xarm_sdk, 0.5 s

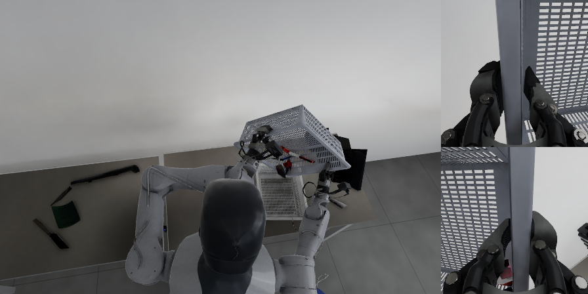R 534 -498 318, 87 -19 46, 21 -70 -68, 13. L 530 -154 575, 86 -44 25, -14 -67 -73, 14. Camera -101 22 1428, 53 2 -85, 7 -100 2
right.set_servo_cartesian([533.9, -498.5, 318.4, -55.7, -34.8, -123.7])
right.set_gripper_position(89)
left.set_servo_cartesian([529.7, -153.7, 574.7, -71.1, -39.9, -129.5])
left.set_gripper_position(102)

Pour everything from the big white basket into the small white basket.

right.set_servo_cartesian([484.5, -490.1, 334.2, -42.4, -27.6, -133.6])
right.set_gripper_position(0)
left.set_servo_cartesian([440.5, -138.0, 574.8, -58.3, -31.3, -140.1])
left.set_gripper_position(0)
